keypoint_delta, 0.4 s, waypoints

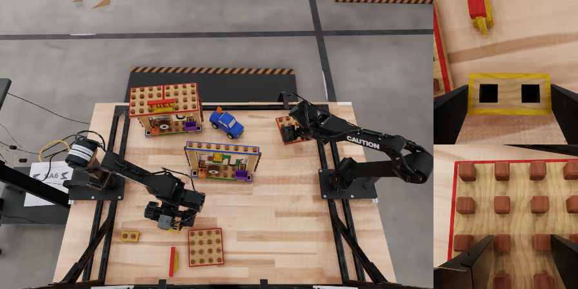R 320 957 501, -10 87 49, 98 0 20, 45. L -182 998 129, -10 87 -49, -98 0 19, 63. Camera 1050, -1 91 42, 100 1 0

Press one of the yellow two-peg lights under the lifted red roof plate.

R500500501514501500486500495 L500491499514500499487500504
